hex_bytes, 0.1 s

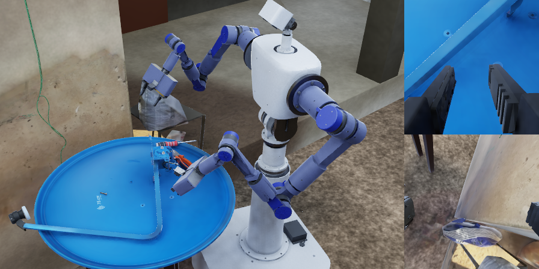R -253 1112 1927, -54 82 -21, -74 -33 59, 82. L -95 1132 1316, -61 74 30, 44 1 90, 24. Camera 1288, 0 56 83, 100 0 0

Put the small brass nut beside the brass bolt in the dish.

80080080080080080000076C9397D583680E7CAB70
